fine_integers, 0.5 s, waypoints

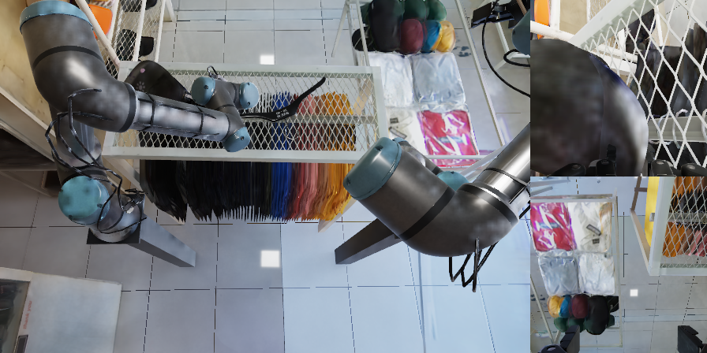R 373 -551 692, 47 -1 -88, 2 100 0, 87. L 391 281 304, 26 75 -61, -7 -62 -78, 25. Camera -259 17 1338, 35 -1 -94, -2 -100 0
37301,-55120,69178,331,26570,-31,8744,39114,28090,30400,-22313,2234,-2524,2492

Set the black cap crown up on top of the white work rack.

37302,-55120,69179,331,26570,-30,8750,38833,28280,29055,-22280,2242,-2464,0
